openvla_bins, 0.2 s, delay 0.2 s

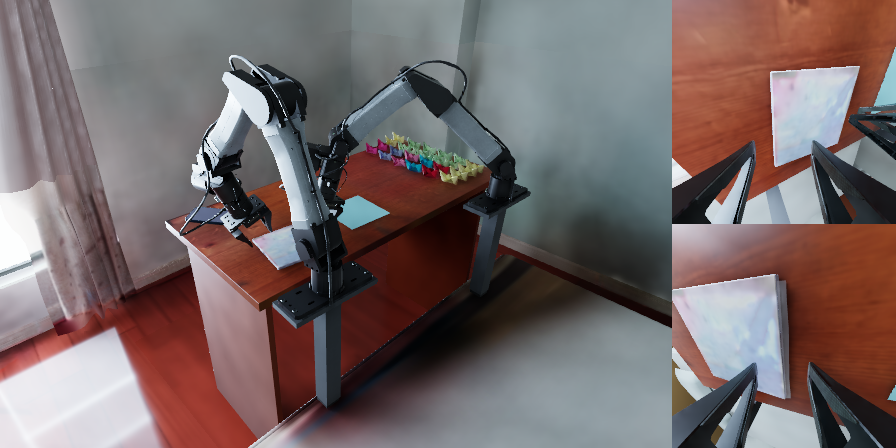R -54 5 1201, -26 91 32, 80 3 60, 53. L -195 28 1111, 32 68 66, 76 -60 25, 59. Camera 657, 0 -86 -52

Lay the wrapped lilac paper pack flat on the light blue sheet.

127 127 127 128 127 129 140 128 128 128 128 128 129 151
